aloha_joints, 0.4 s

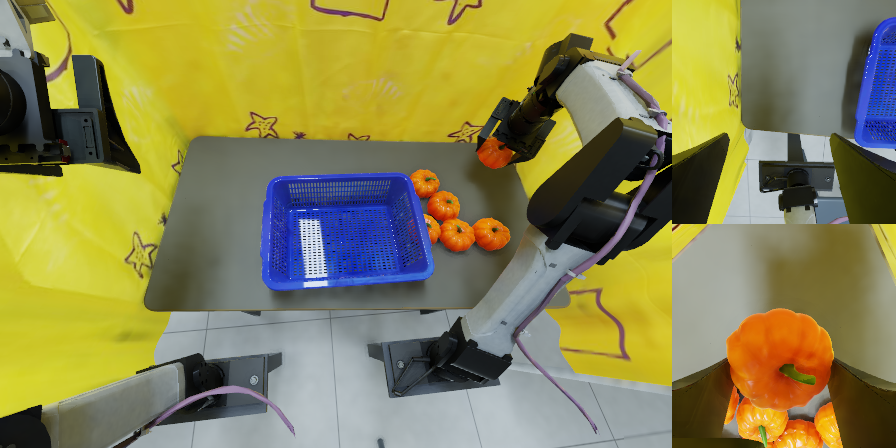R joints -25 128 118 -56 6 13, 447 -453 105, 31 -27 -91, -64 -77 1, 75. L joints 10 85 111 -87 4 9, 276 275 317, 50 2 -86, 1 -100 -1, 87. Camera 59 7 564, 42 -8 -90, -9 -100 5
[0.183, 1.478, 1.944, -1.512, 0.075, 0.157, 1.00, -0.444, 2.231, 2.052, -0.979, 0.109, 0.233, 0.86]

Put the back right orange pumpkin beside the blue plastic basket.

[0.183, 1.478, 1.944, -1.512, 0.075, 0.157, 1.00, -0.328, 2.148, 1.998, -1.020, 0.103, 0.219, 0.40]
